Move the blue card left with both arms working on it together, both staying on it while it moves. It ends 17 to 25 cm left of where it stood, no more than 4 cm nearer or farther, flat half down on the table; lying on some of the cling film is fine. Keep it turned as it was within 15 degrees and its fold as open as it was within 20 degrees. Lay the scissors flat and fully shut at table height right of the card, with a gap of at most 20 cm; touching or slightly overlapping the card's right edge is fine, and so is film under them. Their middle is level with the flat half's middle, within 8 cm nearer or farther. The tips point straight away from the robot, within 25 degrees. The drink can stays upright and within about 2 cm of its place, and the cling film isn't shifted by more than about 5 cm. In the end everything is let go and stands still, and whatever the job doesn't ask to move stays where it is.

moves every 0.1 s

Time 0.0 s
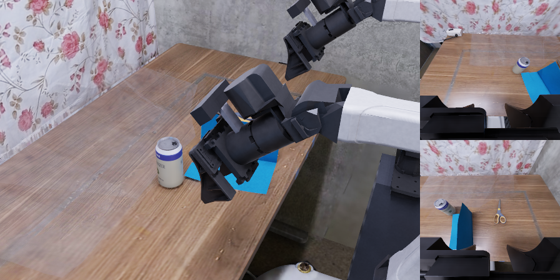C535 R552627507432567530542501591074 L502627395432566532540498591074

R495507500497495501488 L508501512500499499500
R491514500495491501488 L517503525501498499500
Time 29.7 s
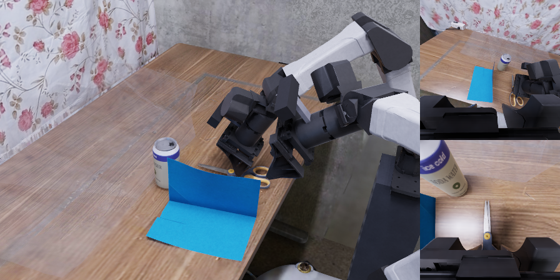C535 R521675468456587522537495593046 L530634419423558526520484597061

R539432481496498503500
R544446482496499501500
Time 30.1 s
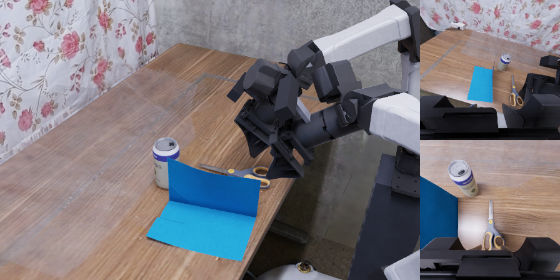C535 R529658463451585519536500593046 L530634419423558526520484597061

R528493495499500495500
R518496499499500496500
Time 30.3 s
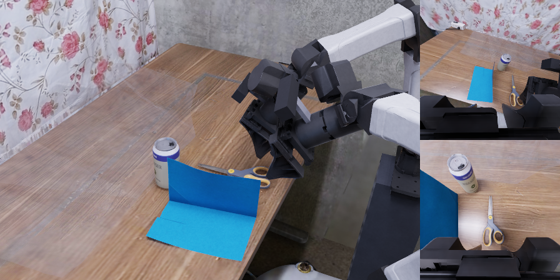C535 R532659463453586519536499593046 L530634419423558526520484597061

R514494500
R511492499
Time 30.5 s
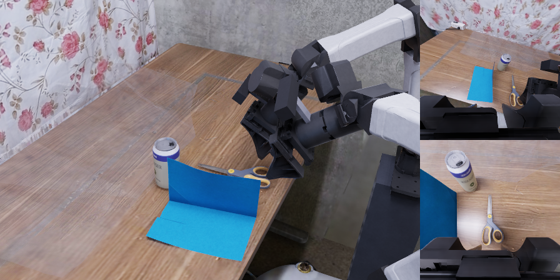C535 R533659463454587519536499593046 L530634419423558526520484597061

R510491499
R510491499
R510491499
R509491499
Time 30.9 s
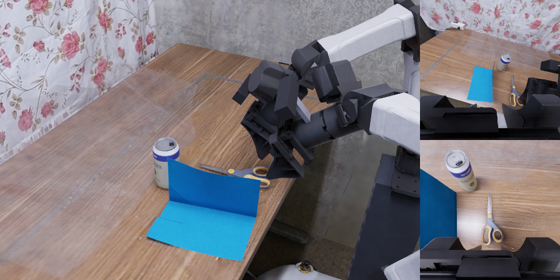C535 R533659463454587519536498593046 L530634419423558526520484597061

R509491499
R508492499
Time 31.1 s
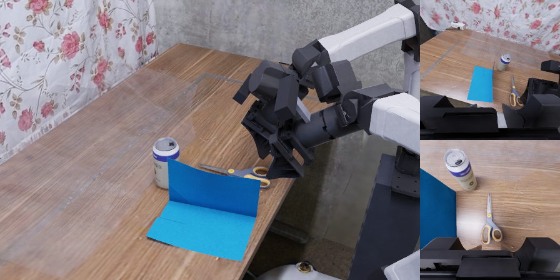C535 R534659463454587519536498593046 L530634419423558526520484597061

R507492499
R506492499
R506492499
R506492499
R506492499
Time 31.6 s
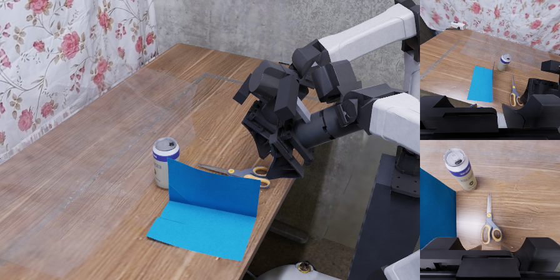C535 R534659463455587519536498593046 L530634419423558526520484597061

R506492499
R505493499
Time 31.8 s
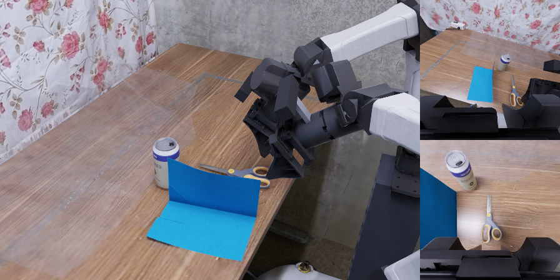C535 R534657463454587519536498593046 L530634419423558526520484597061

R504497499
R502501498
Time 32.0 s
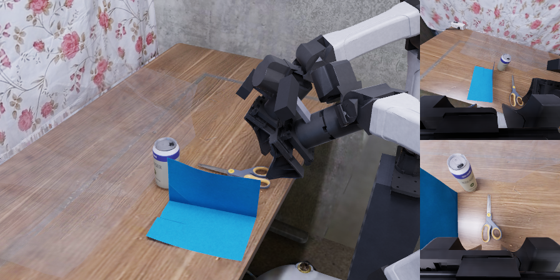C535 R535656463453586519536499593046 L530634419423558526520484597061

R502503498
R501502498
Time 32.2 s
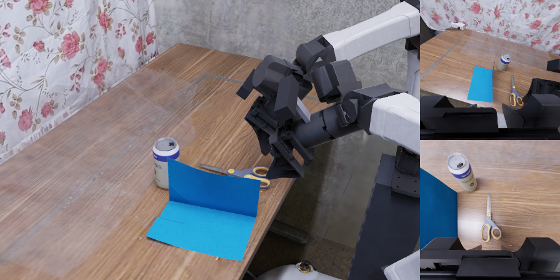C535 R535656463454586519536499593046 L530634419423558526520484597061

R501502498
R501502498
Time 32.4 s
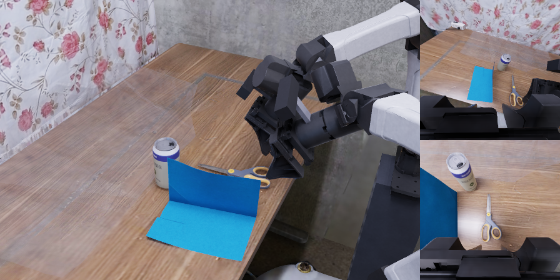C535 R535656463454587519536499593046 L530634419423558526520484597061

R500502498
R500502498
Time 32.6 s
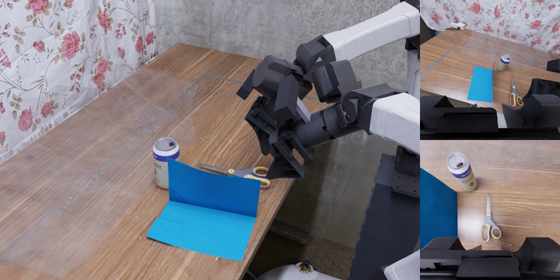C535 R535656463454587519536499593046 L530634419423558526520484597061

R500502498
R500502498
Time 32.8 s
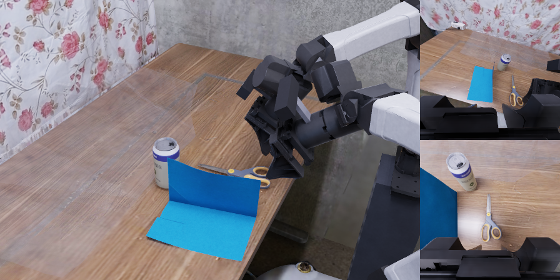C535 R535656463454587519536499593046 L530634419423558526520484597061

R500502498
R500502498
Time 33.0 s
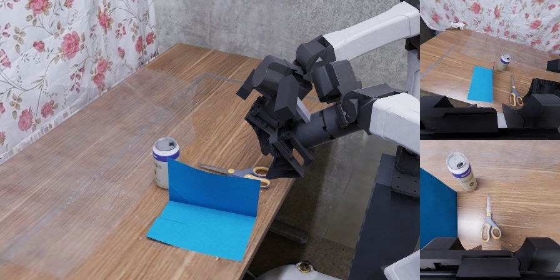C535 R535656463454587519536499593046 L530634419423558526520484597061

R500502498
R500502498
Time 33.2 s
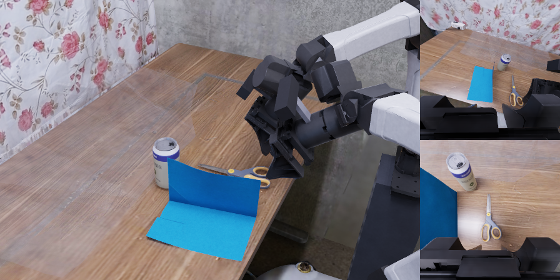C535 R535656463454587519536499593046 L530634419423558526520484597061

R500502499
done
